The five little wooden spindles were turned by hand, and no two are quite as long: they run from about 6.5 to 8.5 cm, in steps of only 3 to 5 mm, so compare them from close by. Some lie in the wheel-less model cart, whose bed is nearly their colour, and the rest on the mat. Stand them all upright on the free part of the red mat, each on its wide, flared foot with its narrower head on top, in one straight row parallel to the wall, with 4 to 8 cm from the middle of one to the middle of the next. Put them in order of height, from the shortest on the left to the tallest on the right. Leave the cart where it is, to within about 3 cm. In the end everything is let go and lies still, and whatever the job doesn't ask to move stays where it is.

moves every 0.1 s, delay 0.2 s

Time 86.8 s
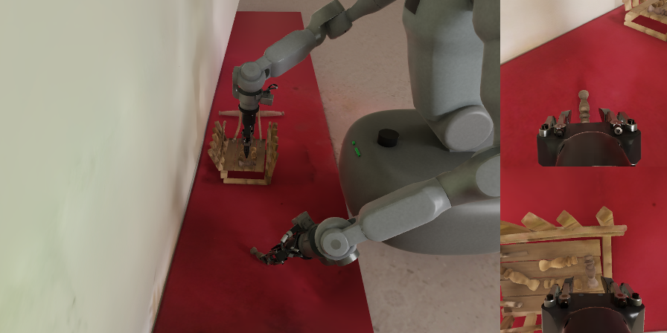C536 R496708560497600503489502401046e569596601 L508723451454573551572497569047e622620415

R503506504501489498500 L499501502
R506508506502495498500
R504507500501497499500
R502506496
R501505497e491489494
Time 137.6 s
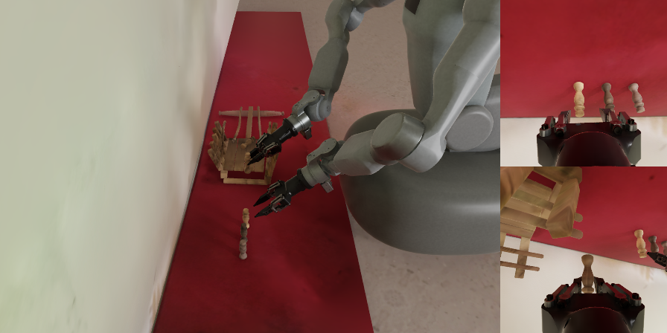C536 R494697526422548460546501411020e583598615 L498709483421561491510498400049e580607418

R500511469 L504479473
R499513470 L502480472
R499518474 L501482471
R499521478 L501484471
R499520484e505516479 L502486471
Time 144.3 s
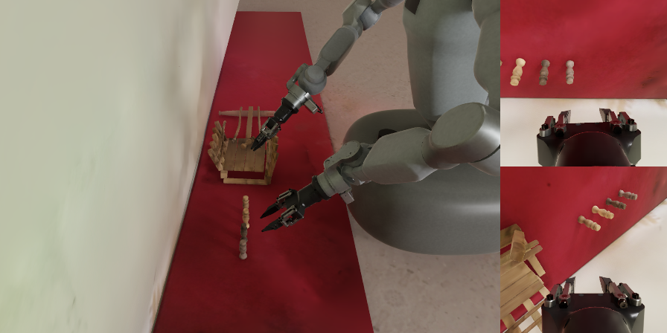C536 R500687537437567462473434430041e603598628 L502691447421561492510499400049e593586388

R497496538489512490500
R496497539490513490500
R498500539491513489500
R498499538490512489500
R499501539491512489500
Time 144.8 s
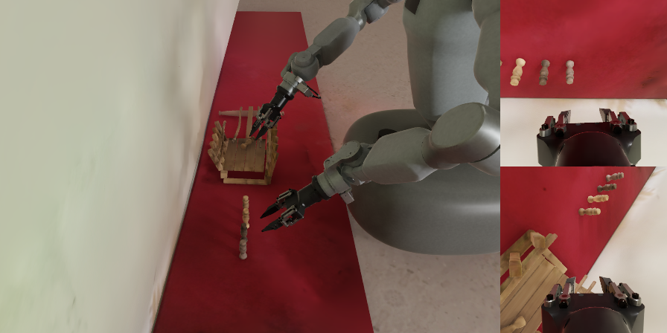C536 R500686553443572460446431453041e610594633 L502691447421561492510499400049e593586388

R498502540492513489500
R499503538491513489500
R498504538491513489500
R498507539492513489500
R498507538493513489500
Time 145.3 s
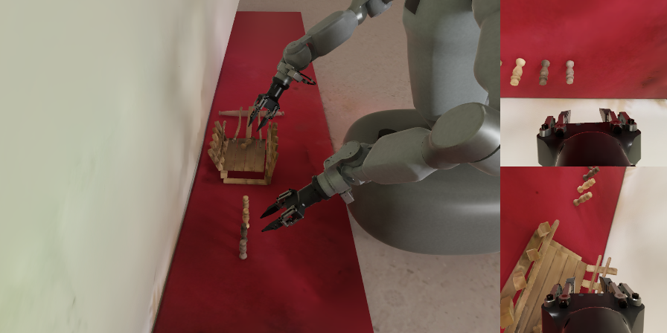C536 R500686570450576458424439480041e613590636 L502691447421561492510499400049e593586388

R499510537493514488500
R498511536492514488500e501507496
R497516532492513489500e498511492
R497519529492514489500
R498523522492514488500
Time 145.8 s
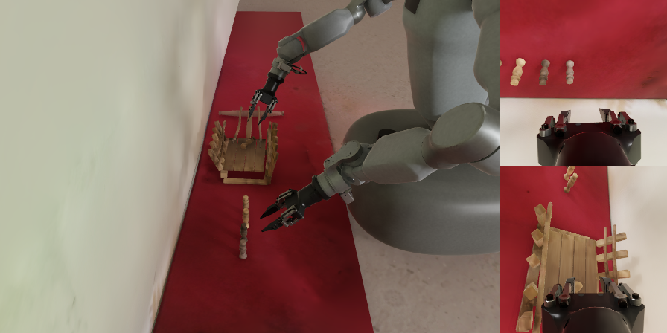C536 R500692587457580458411456508041e612591635 L502691447421561492510499400049e593586388

R496522518492514488500
R497520512491513488500
R497517510492513488500
R497516508492513487500
R497514505492512488500
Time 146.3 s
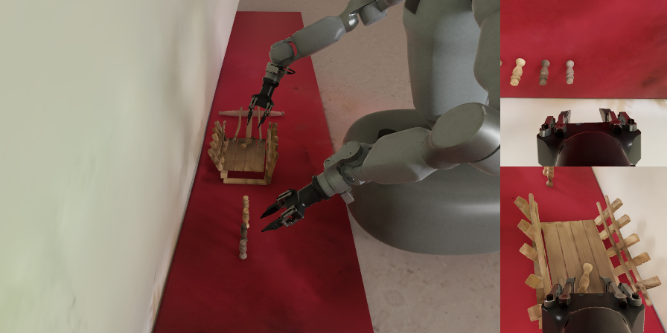C536 R499702595465582455409480535041e607597630 L502691447421561492510499400049e593586388

R497509504495507493500
R498508502496506494500
R498508501495507492500
R498508501495507492500
R498505501497504496500
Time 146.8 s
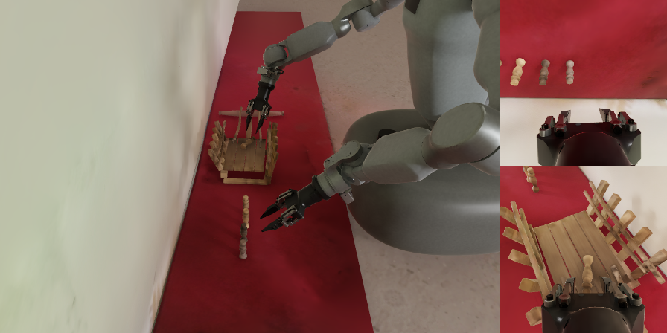C536 R498707596471582451413500550041e600601624 L502691447421561492510499400049e593586388

R498505500498502498500
R498506499499502498500
R498506498
R499506498
R499504499
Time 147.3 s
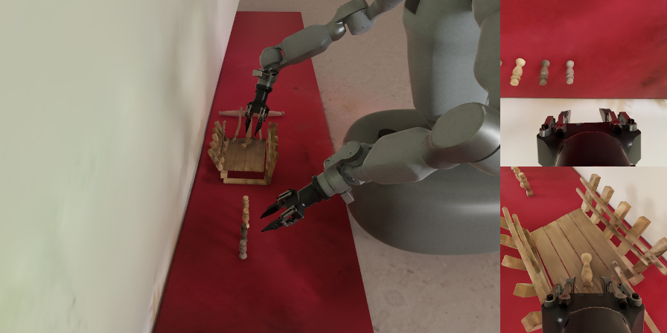C536 R498710596473582449416506554041e596602621 L502691447421561492510499400049e593586388

hold
hold
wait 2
R498505498
R497509496500499500500
R498509495
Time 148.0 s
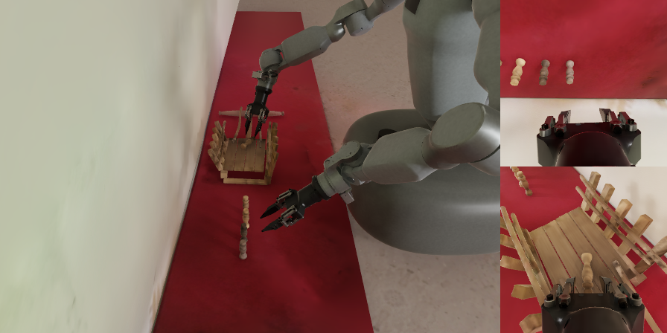C536 R497711596473582450416506554041e594603619 L502691447421561492510499400049e593586388

R499508496
R499507496
R499506496500499500500
R498506497
R499506498
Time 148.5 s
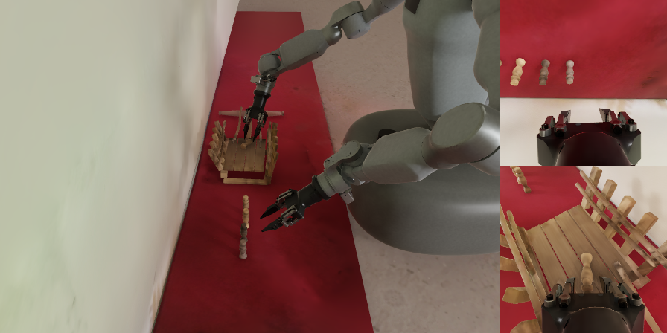C536 R496715594474582449415506553041e590604616 L502691447421561492510499400049e593586388

R500506497
R499506497
R499503498
hold
hold
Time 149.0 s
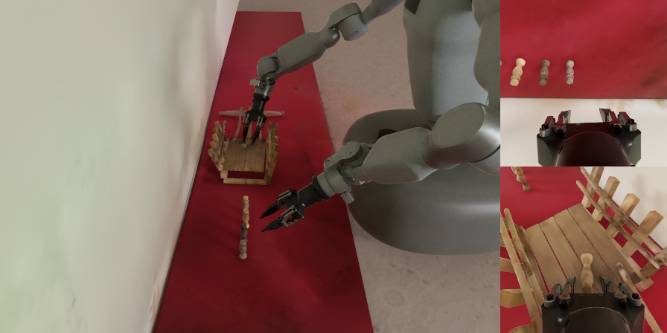C536 R495717593474582449415506553041e588604613 L502691447421561492510499400049e593586388

hold
R500500500500500500460
R500500500500500500460
R500500500500500500471
R500500500500500500481
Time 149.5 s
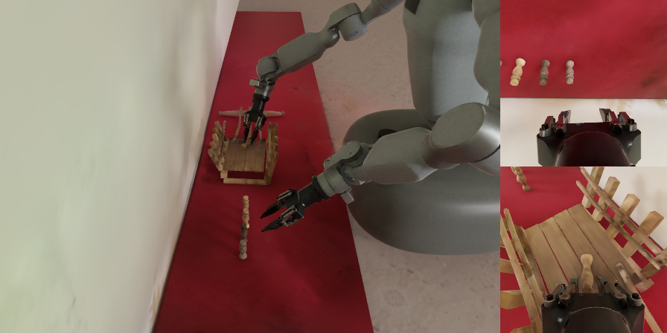C536 R495717593474582449415506553020e589604614 L502691447421561492510499400049e593586388

R500500500500500500481
R500500500500500500481
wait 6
R501488501
R502476501
R503467501504494503490
R503465499509488506490
R505464495511485508490
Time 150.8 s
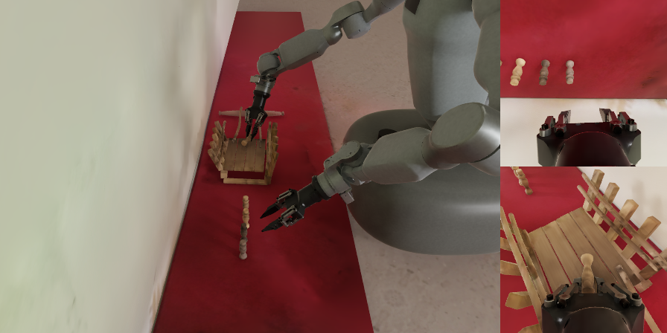C536 R496711593475583450414505551020e594602619 L502691447421561492510499400049e593586388

R507466492511485509490
R508470487511485509490
R508472482510485509490
R504479474510485510490
R501486470510486510490
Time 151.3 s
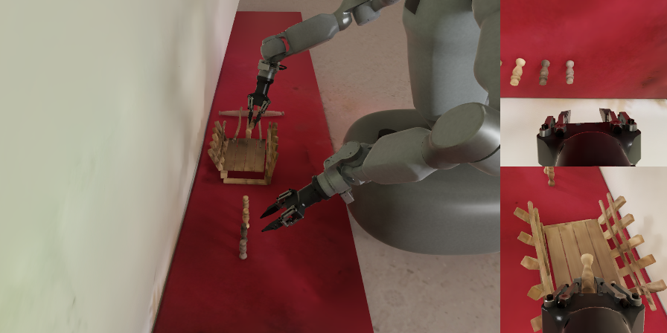C536 R499695588473588461405482526020e602595630 L502691447421561492510499400049e593586388

R500492464510486510490
R499495465510486510490
R498497463510486510490e498509493
R495498462510486510490e496511490
R495500461509487510490
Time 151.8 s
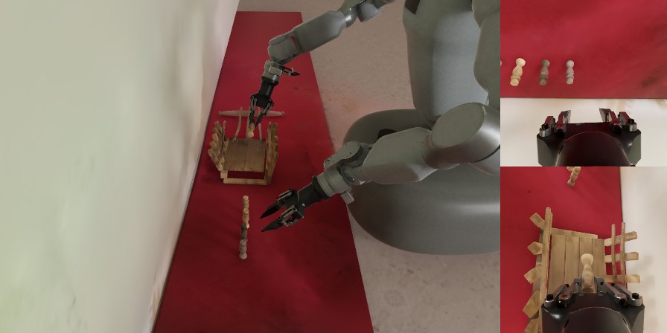C536 R498692575464589472408462497020e603594631 L502691447421561492510499400049e593586388

R495502463510487509490
R496503463511487509490
R495503462511487509490
R496505462512487508490
R496505462513487508490
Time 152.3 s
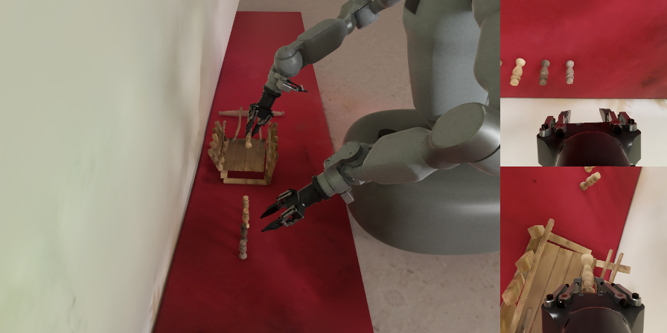C536 R495693558454587481420450467020e598599625 L502691447421561492510499400049e593586388

R498507462513488507490
R499508462513488506490
R499510463513488506490
R499511465514488506490e485513472
R502514466515488506490e487514470
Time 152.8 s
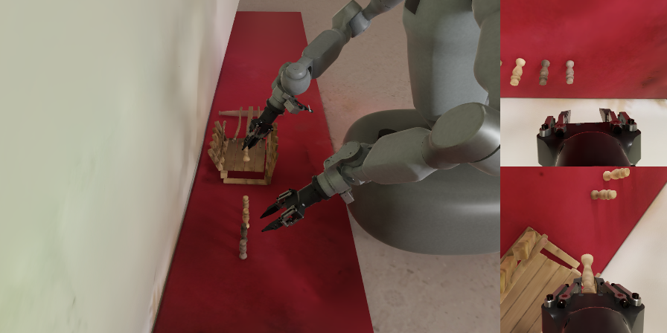C536 R492696542444583492437452439020e589604614 L502691447421561492510499400049e593586388

R503516466514488505490
R506520469514489505490
R506521472515489506490
R509522476515489505490
R507521481515489505490
